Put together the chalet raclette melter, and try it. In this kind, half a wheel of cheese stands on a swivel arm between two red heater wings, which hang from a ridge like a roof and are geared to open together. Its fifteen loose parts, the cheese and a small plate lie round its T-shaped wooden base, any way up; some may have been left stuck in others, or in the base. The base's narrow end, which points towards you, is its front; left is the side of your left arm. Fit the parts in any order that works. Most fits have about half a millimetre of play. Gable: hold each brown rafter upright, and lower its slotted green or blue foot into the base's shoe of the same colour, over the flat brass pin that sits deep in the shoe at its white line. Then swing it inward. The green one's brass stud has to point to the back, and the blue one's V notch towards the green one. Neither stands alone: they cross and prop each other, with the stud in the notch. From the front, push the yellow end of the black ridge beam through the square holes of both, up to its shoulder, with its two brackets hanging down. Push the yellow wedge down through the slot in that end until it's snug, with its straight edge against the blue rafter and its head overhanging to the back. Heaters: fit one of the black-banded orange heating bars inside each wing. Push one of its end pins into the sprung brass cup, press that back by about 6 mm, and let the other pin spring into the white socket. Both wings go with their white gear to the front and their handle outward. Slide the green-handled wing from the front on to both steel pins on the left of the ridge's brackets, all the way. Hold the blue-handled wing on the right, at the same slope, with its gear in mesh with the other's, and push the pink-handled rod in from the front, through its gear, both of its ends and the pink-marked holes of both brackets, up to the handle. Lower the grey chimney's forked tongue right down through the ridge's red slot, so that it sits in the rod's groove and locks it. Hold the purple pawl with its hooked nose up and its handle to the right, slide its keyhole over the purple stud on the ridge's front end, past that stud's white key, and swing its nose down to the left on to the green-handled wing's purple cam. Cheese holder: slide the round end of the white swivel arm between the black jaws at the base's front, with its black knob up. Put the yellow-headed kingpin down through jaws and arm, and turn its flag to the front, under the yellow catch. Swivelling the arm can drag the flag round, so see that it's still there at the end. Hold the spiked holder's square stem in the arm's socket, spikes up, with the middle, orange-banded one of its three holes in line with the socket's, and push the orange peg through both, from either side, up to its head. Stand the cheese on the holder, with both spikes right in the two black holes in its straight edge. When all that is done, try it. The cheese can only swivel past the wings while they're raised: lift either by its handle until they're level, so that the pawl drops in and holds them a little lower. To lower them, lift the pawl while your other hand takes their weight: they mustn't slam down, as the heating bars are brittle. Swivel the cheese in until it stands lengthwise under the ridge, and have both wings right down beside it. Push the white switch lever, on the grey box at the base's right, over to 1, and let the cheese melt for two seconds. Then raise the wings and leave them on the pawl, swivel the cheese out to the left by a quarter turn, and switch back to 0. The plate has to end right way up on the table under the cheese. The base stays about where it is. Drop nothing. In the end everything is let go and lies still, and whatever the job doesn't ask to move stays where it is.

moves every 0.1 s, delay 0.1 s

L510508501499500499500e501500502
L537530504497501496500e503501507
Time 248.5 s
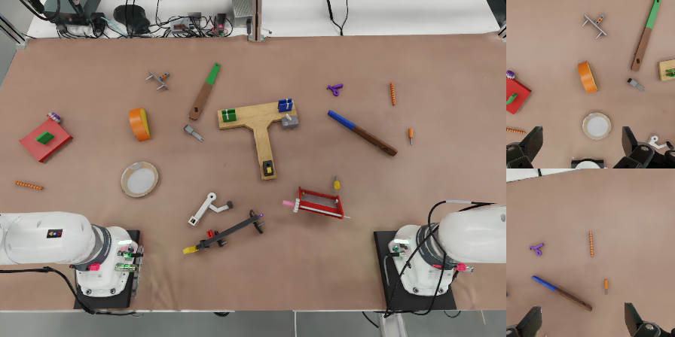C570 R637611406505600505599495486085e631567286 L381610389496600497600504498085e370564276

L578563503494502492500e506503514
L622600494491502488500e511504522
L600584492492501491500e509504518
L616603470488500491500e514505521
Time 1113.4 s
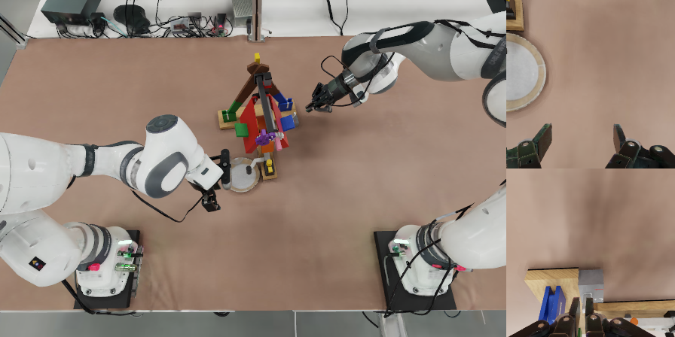C570 R546715393436576489517500401007e616585317 L463704299522595477514473405068e377564262

L496487490488474500500
L496487491488474500500
L497487491488474500500
L498487492488474500500
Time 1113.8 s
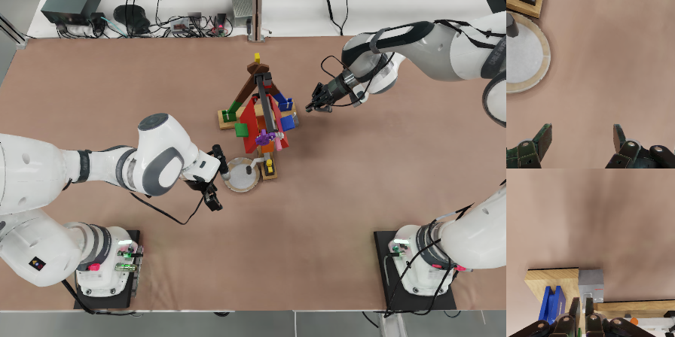C570 R546715393436576489517500401007e616585317 L463703298528592473537464415068e376564261

L498486493487474500500
L499486494487474499500
L500486495486474499500
L500486496486474499500
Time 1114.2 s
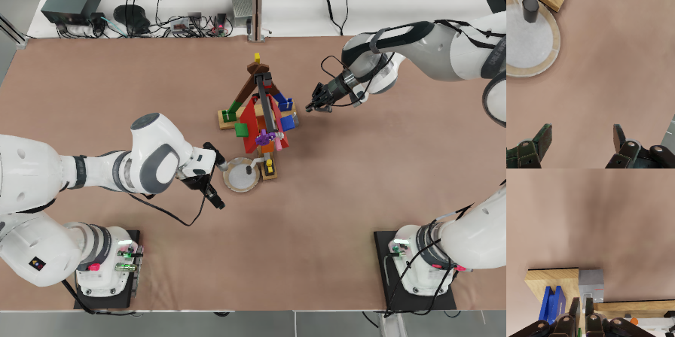C570 R546715393436576489517500401007e616585317 L464702298535589471558455431068e376564261

L501486498486474499500
L501485499486475498500
L502485500485475498500
L502485501485475497500
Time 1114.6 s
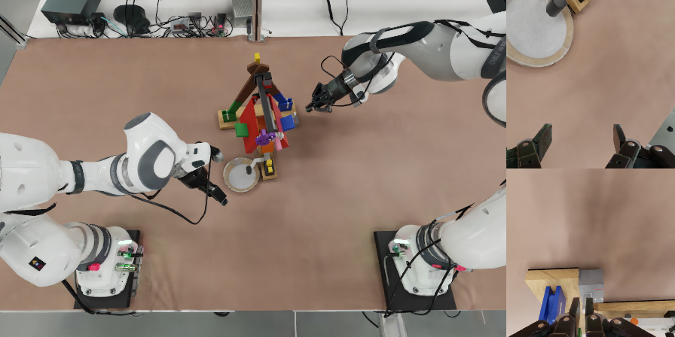C570 R546715393436576489517500401007e616585317 L465701298542586470572449454068e375564261

L502485503485475497500
L503485504485475497500
L503484505484475497500
L504484506484475497500
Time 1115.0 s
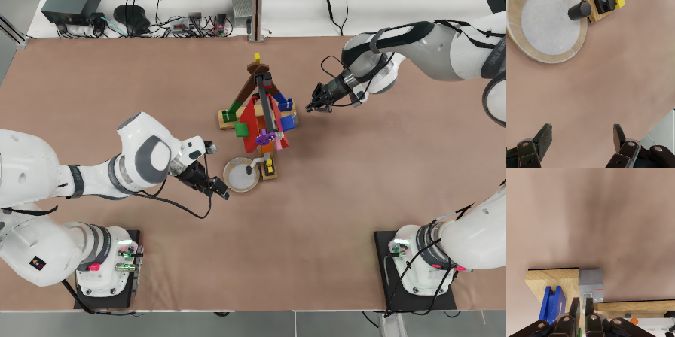C570 R546715393436576489517500401007e616585317 L466700301550581470580444480068e375564261

L505484507484475496500
L505485508484476496500
L505485510483476495500
L506485511483476495500
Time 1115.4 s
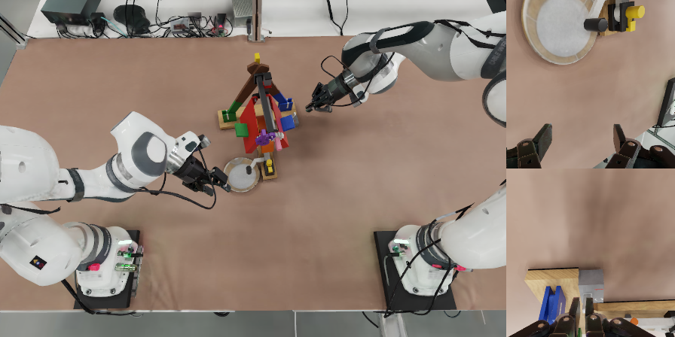C570 R546715393436576489517500401007e616585317 L468698304558577473581442507068e375564262

L506486513483476495500
L507487514483477495500
L507488516482477494500
L508489518482477494500
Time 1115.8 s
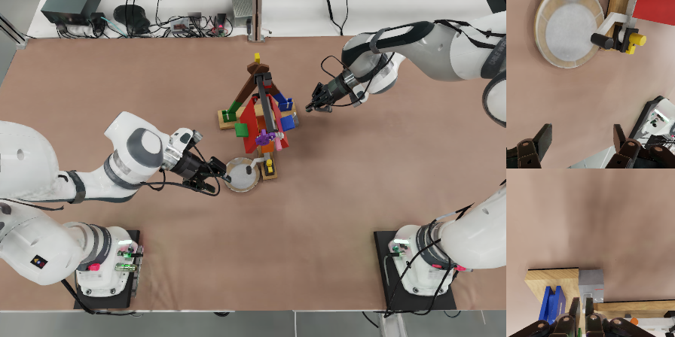C570 R546715393436576489517500401007e616585317 L469696309566572477574443534068e374564263

L508490520481477493500
L509491521481477493500
L509491524481477493500
L510491526481478492500
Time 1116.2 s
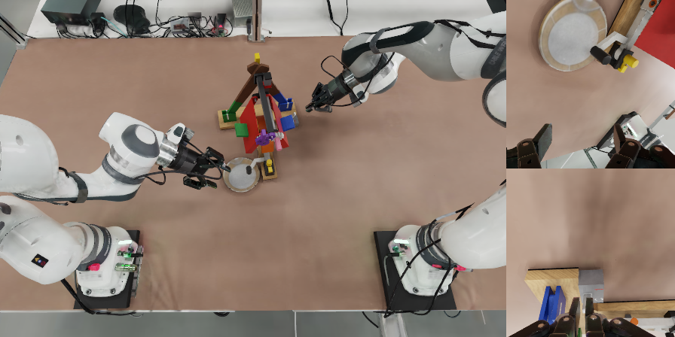C570 R546715393436576489517500401007e616585317 L470694314573566482561447559068e375564264

L511491529481478491500
L512491531481478491500
L512491534481478491500
L512491536481478491500
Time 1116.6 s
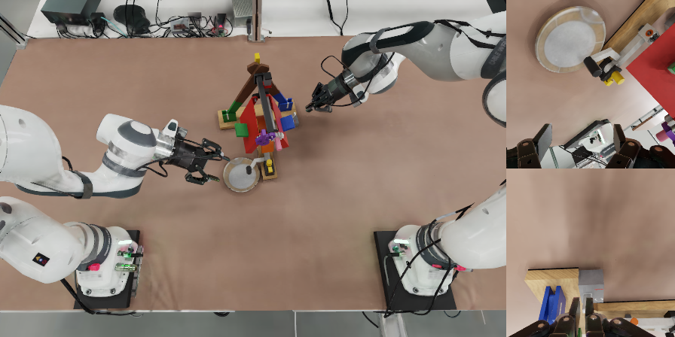C570 R546715393436576489517500401007e616585317 L470693322580559489544455578068e375564268

L511491538481478490500
L510492539481478489500
L509493542481479489500
L508493544481479488500
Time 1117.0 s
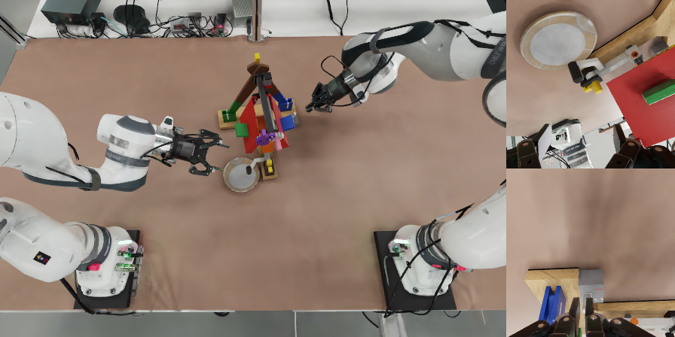C570 R546715393436576489517500401007e616585317 L472691332585553498523468592068e377564272

L507494546482480488500
L506495545484482489500
L506496540487485490500
L506496535489487491500
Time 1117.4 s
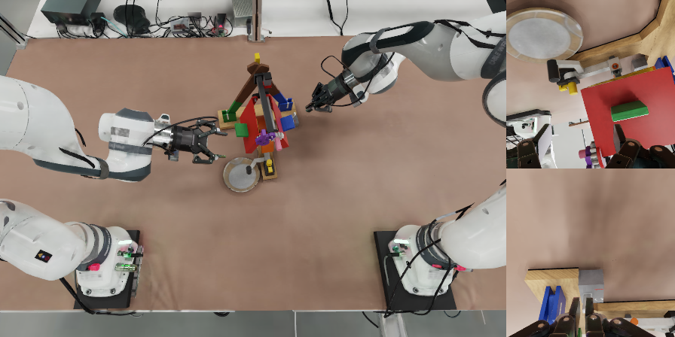C570 R546715393436576489517500401007e616585317 L472690343588546506503482598068e379565279

L506496529491489492500
L506496524492491493500
L506495521493492493500
L506495519494493493500
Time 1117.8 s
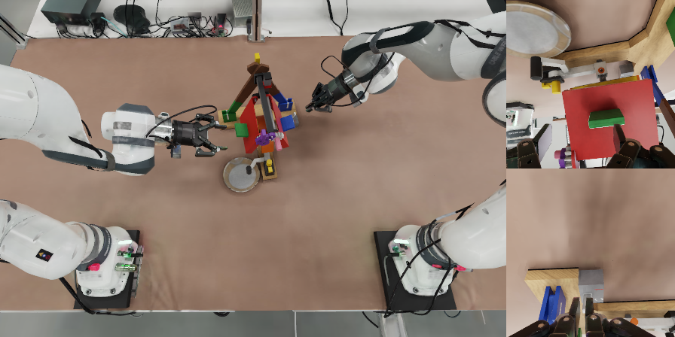C570 R546715393436576489517500401007e616585317 L472691350589544511493489599068e380567283

L505494518495494494500
L505495517495494494500
L505494518495494494500
L505495515495495494500
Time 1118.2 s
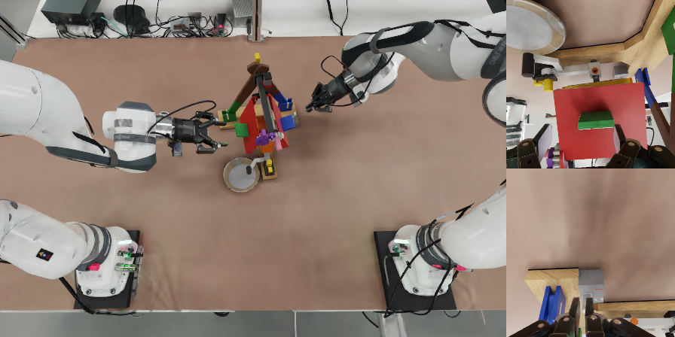C570 R546715393436576489517500401007e616585317 L472691353590542514488493599068e380567285

L505495512496496494500
L505495510497497495500
L505495508498497495500
L505494508498497496500
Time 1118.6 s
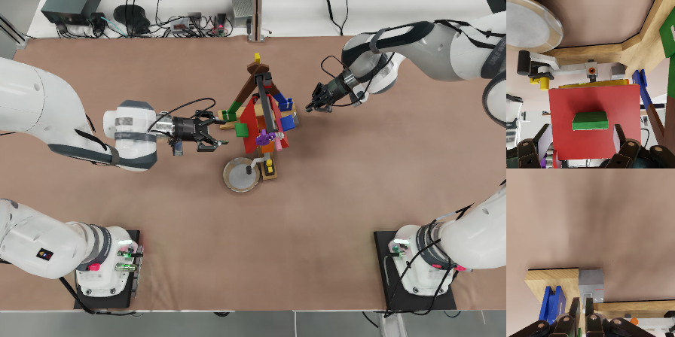C570 R546715393436576489517500401007e616585317 L472691355590541514486495599068e381568286

L505494507499498496500
L505494507499498496500
L505494507499498496500
L505494507499498496500
L505494507499498496500
L504494507499498496500
L504496506499498496500
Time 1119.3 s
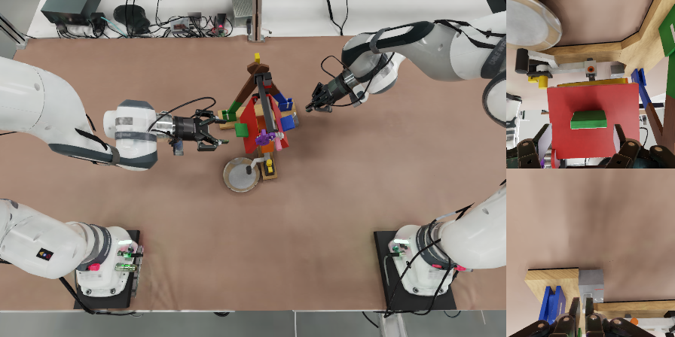C570 R546715393436576489517500401007e616585317 L472691356590540515486496599068e381568287

L502498504499499497500
L501499503
L501499502
L501498502
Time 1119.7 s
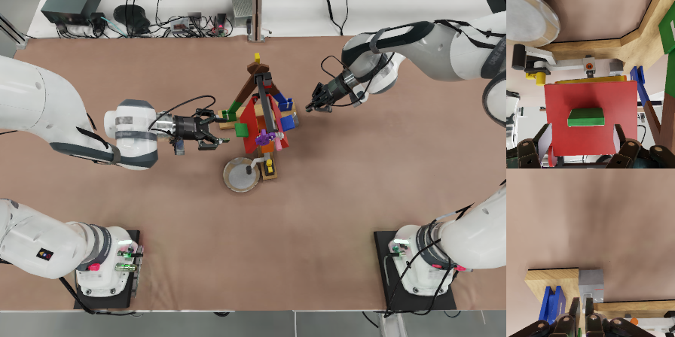C570 R546715393436576489517500401007e616585317 L473690356591539515485497599068e381568287

L501498502
L501498502
L501498502
L501498502
L501499502
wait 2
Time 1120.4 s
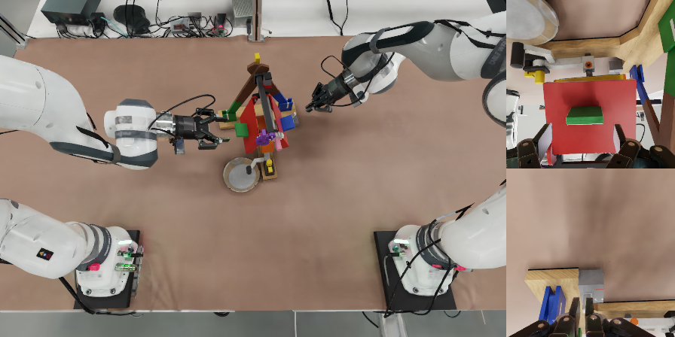C570 R546715393436576489517500401007e616585317 L473690357591538515485497599068e381568288

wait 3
L510505501
L519509503499499500500
L519510502
L523512500
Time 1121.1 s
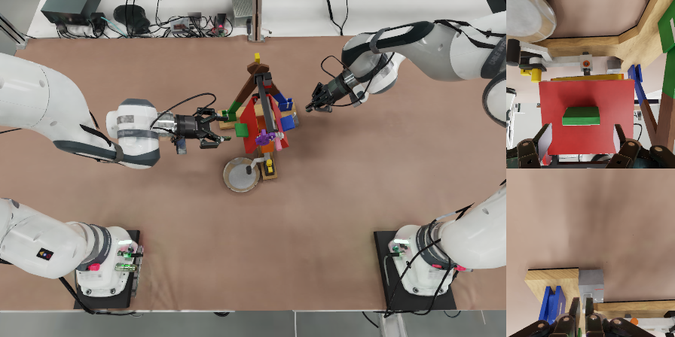C570 R546715393436576489517500401007e616585317 L475690358591537517483498599068e382569289

L523513499
L522512499502501503500
L518511498502501503500
L515510498502501504500
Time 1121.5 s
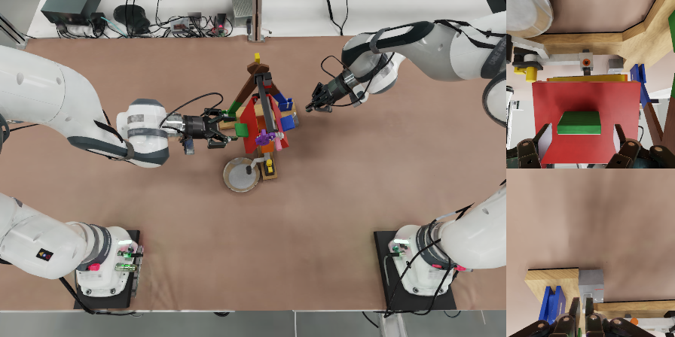C570 R546715393436576489517500401007e616585317 L480692359592536516482500598068e384571293

L513509498502501504500
L513508498502501504500
L510507497502501504500
L510507496502501504500
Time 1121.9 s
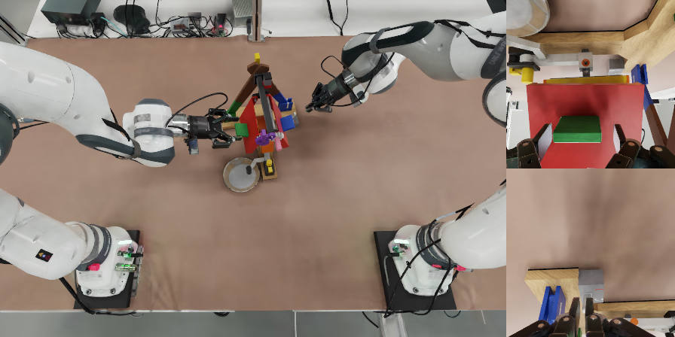C570 R546715393436576489517500401007e616585317 L483694360592536517482500598068e386572296

L510508496502501504500
L511508496502501504500
L509507496502501503500
L507506496502501503500
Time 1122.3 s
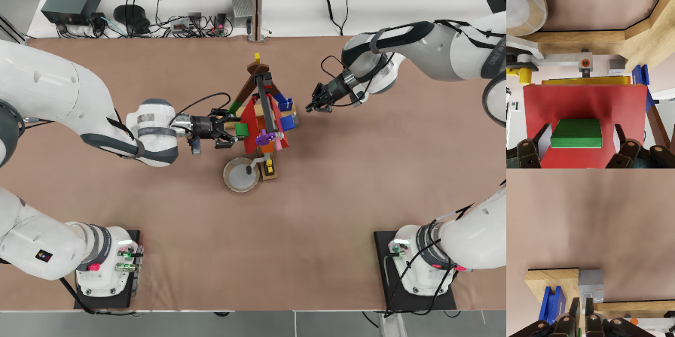C570 R546715393436576489517500401007e616585317 L485694360592536517482500598068e387573297

L505505495502501504500
L504504495502502504500
L504503495502502504500
L503503494502502503500
L503504494502502504500
L503504493502502504500
L503504493502502504500
L503504494502502504500
L503504494502502504500
L503504494502502504500
L503504493502502504500
L503504493502502504500
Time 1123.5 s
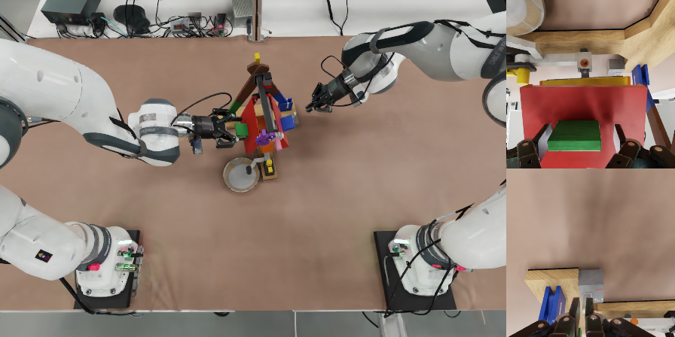C570 R546715393436576489517500401007e616585317 L486695361592536517482499598068e388573297

L503503494501501503500
L502502495
L502502496
L502502496
L502502496
L502502496
L502502496
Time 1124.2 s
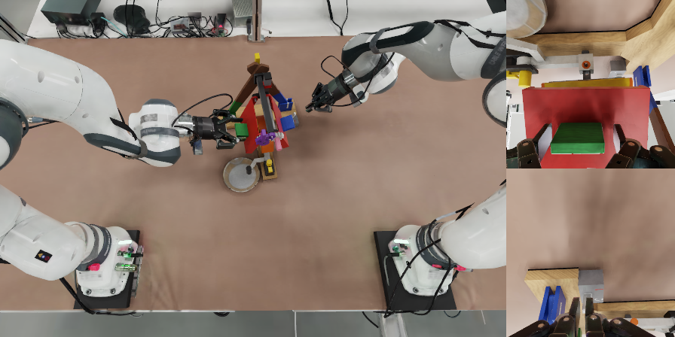C570 R546715393436576489517500401007e616585317 L486696360591537516483499599068e388573297

L502501497
hold
hold
hold
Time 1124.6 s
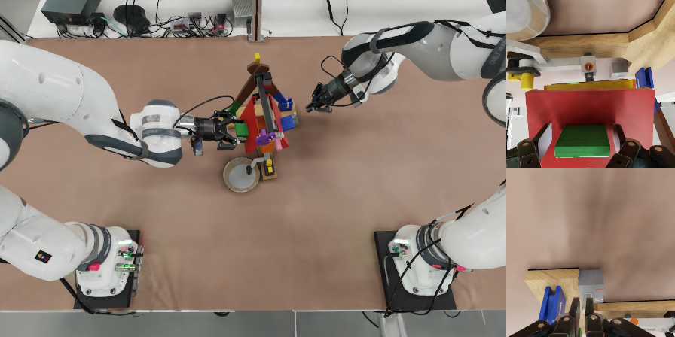C570 R546715393436576489517500401007e616585317 L487696359591538516484498599068e388573297

L499499501
L499499500
L499498500500500500460
L499499500500500500460
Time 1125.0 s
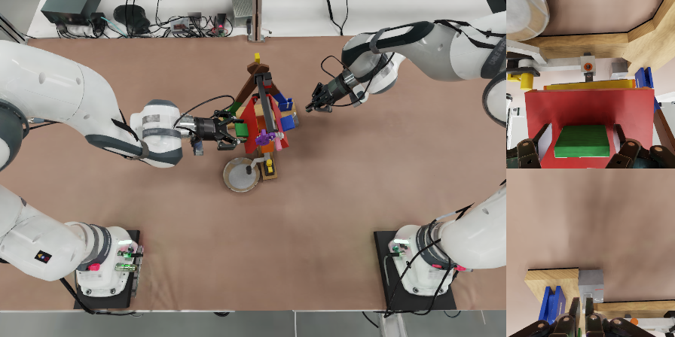C570 R546715393436576489517500401007e616585317 L487696359591539516483498599068e388573297

L499498500500500500460
L499498500500500500460
L499498500500500500460
L499498500500500500460
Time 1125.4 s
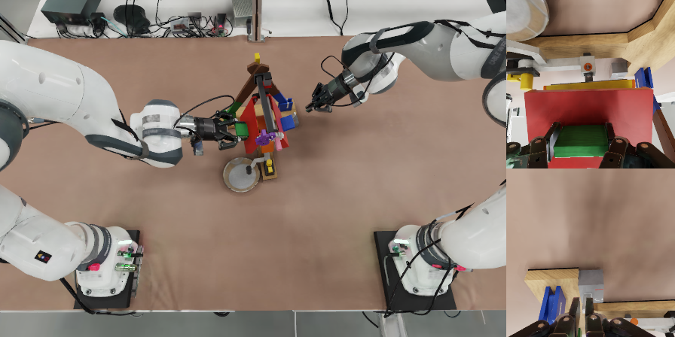C570 R546715393436576489517500401007e616585317 L487696359591539516483498599051e388573297

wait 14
L495496499499500507490
L492494498497500515490
L488490497496500522490
L486487497496500526490
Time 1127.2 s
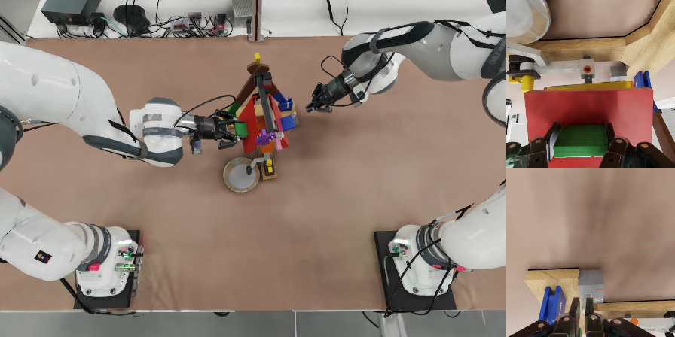C570 R546715393436576489517500401007e616585317 L485695359587546516483498599051e388572294

L487486497496499527490
L489486497496499526490
L491485497496499525490
L492487498496500521490
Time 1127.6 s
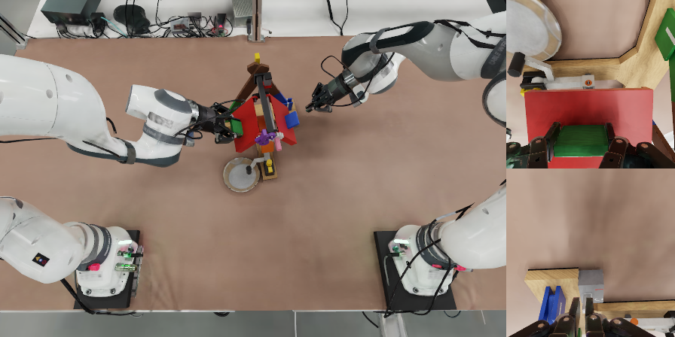C570 R546715393436576489517500401007e616585317 L481691358570570514483498599051e386568285

L494490498497500517490
L495490498498500516490
L496492498498500513490
L496490498498500516490
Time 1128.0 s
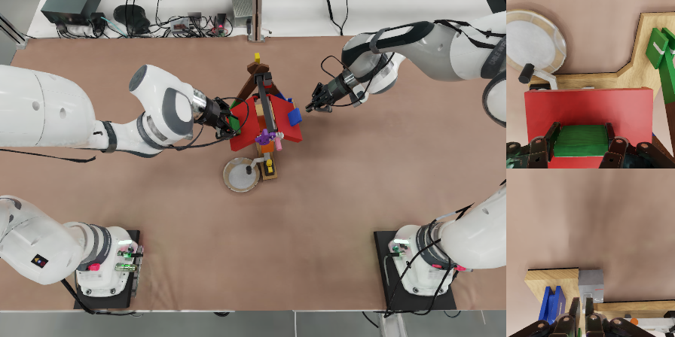C570 R546715393436576489517500401007e616585317 L480687358555583511483498598051e384567280

L496488498497501518490
L495489499497501516490
L496487499496501519490
L496485499496501522490
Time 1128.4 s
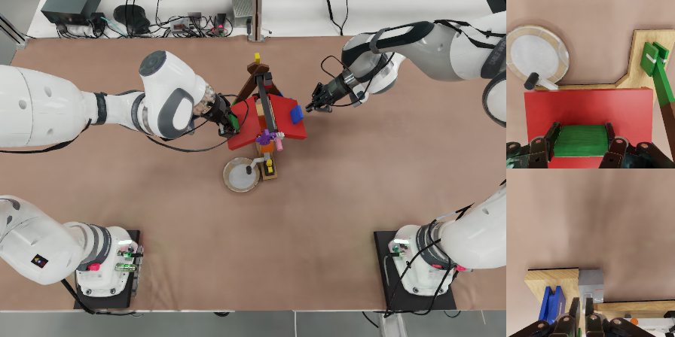C570 R546715393436576489517500401007e616585317 L479684357540591510482497598051e383566278

L497482499495501525490
L498481500494501527490
L500483501494500528490
L503487503495500525490
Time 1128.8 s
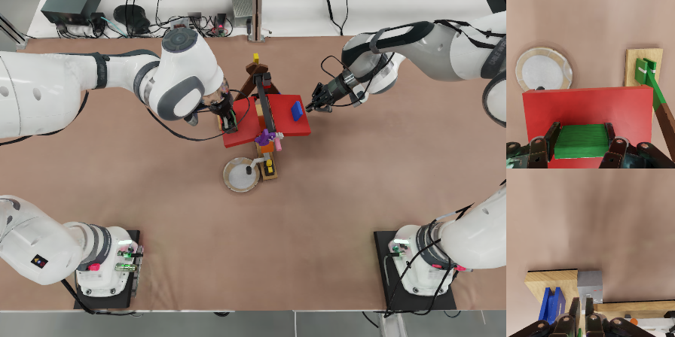C570 R546715393436576489517500401007e616585317 L477678356518598507483496598051e383566279

L505491504495500523490
L503500505497500512490
L502507505498501503490
L500510505500501498490
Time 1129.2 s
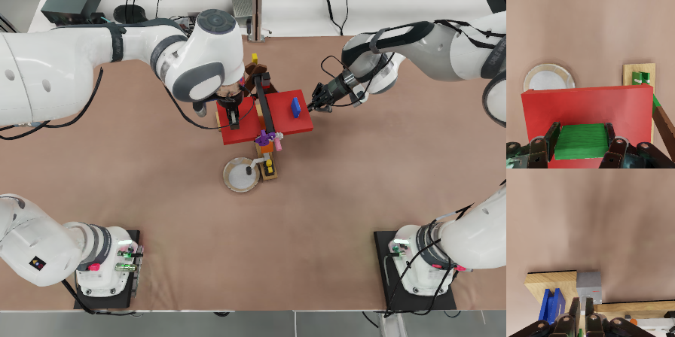C570 R546715393436576489517500401007e616585317 L478674356501600504483497598051e387568283

L500513505500501494490
L499516505501501490490
L499515505501502490490
L499514504500502493490
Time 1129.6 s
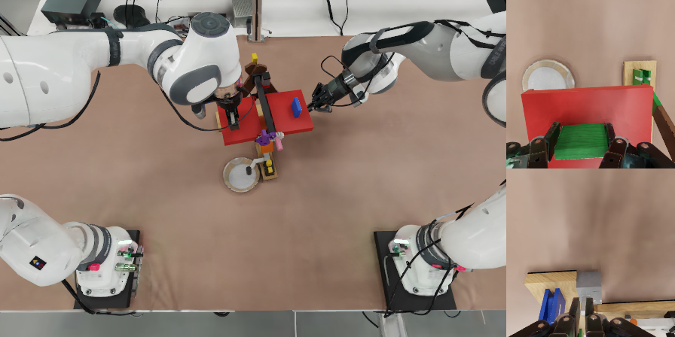C570 R546715393436576489517500401007e616585317 L478675356506600505482496598051e386568282

L499511504500502496490
L500509504
L500509504
L500508505
